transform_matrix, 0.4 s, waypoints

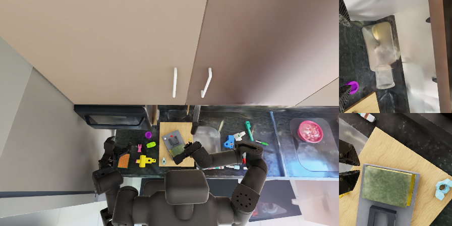R 314 -86 96, 12 -2 -99, 82 57 9, 10. L 380 338 226, 80 -19 -56, -25 -97 -2, 95. Camera 77 58 1347, 39 -1 -92, 0 -100 1
right matrix: -0.559 0.820 0.123 0.314 0.825 0.565 -0.016 -0.086 -0.082 0.092 -0.992 0.096; gripper: 0.010
left matrix: 0.542 -0.245 0.804 0.380 -0.153 -0.969 -0.193 0.338 0.826 -0.018 -0.563 0.226; gripper: 0.095

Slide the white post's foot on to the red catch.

right matrix: -0.735 0.560 0.383 0.323 0.605 0.797 -0.004 -0.211 -0.308 0.228 -0.924 0.094; gripper: 0.025
